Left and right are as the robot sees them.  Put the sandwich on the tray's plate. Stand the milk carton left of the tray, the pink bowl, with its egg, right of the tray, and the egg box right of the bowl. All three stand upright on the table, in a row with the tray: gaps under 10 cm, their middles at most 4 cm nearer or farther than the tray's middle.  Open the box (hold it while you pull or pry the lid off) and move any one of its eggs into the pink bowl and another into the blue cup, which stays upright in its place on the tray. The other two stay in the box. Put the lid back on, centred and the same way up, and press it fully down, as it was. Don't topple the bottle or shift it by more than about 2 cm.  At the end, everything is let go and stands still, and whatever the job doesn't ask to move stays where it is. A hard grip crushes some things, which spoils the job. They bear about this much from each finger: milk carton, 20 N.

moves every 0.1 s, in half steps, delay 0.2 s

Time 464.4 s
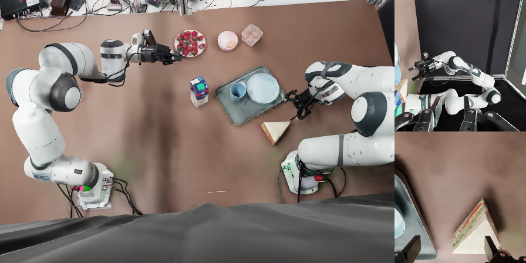C574 R610811362448582474545500411088e630661309 L478749408597485484485401503035e378681335

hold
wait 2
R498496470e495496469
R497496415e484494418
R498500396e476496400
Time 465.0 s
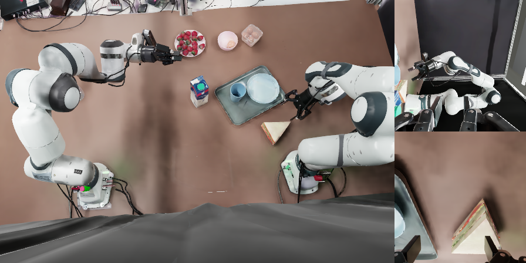C574 R610811362448582474545500411088e630661309 L478749408597485484485401503035e377681335

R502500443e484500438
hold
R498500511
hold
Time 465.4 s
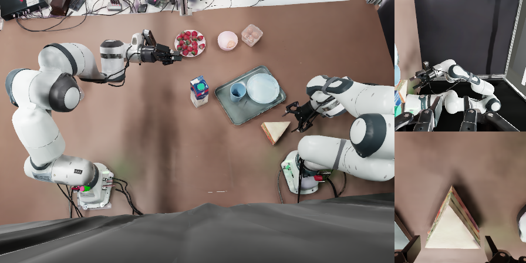C574 R610810346449582474545500411088e627660293 L478749408597485484485401503035e377681335

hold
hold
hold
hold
